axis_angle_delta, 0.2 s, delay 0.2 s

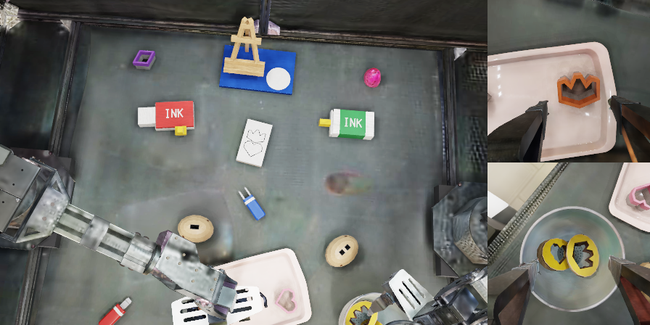R -194 -241 150, -33 38 -87, 76 65 0, 64. L -198 43 64, -25 -6 -97, -25 97 1, 57. Camera -149 16 1015, 25 1 -97, 7 -100 1

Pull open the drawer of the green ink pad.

right position: 3.4 2.8 0.5; rotation: -0.27 0.21 -0.94 21.2; gripper: 6.5
left position: 0.7 -0.4 1.1; rotation: -0.68 0.29 0.68 1.5; gripper: 5.7
